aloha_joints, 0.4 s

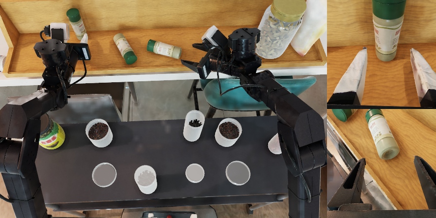R joints 19 131 -102 -3 36 -14, 513 -51 124, 51 79 -34, 84 -54 0, 66. L joints -4 126 -76 -35 4 -2, 575 299 130, 98 -1 -20, -1 -100 0, 52. Camera 6 15 776, 45 1 -89, 2 -100 -1
[-0.063, 2.200, -1.325, -0.604, 0.065, -0.032, 0.52, 0.330, 2.292, -1.787, -0.052, 0.623, -0.248, 0.66]

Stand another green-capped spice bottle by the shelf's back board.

[-0.062, 2.196, -1.331, -0.593, 0.063, -0.032, 0.52, 0.379, 2.453, -2.055, 0.055, 0.583, -0.222, 0.67]
